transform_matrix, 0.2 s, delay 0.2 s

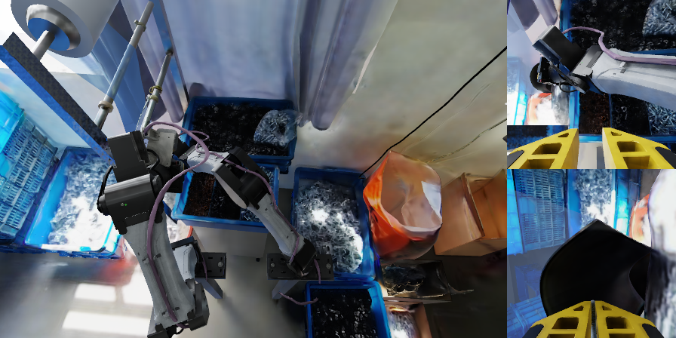R 349 326 25, 22 68 -70, 0 -71 -70, 3. L 159 182 347, 67 -3 -74, -7 -100 -2, 16. Camera -172 -11 926, 50 -1 -87, 1 -100 1
right matrix: 0.974 0.000 0.225 0.349 -0.157 -0.715 0.682 0.326 0.161 -0.699 -0.696 0.025; gripper: 0.003
left matrix: 0.737 -0.068 0.673 0.159 -0.061 -0.998 -0.034 0.182 0.673 -0.017 -0.739 0.347; gripper: 0.016

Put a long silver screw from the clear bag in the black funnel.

right matrix: 0.974 0.002 0.225 0.350 -0.157 -0.707 0.689 0.329 0.161 -0.707 -0.689 0.027; gripper: 0.000
left matrix: 0.737 -0.068 0.672 0.159 -0.061 -0.998 -0.034 0.182 0.673 -0.016 -0.739 0.346; gripper: 0.017
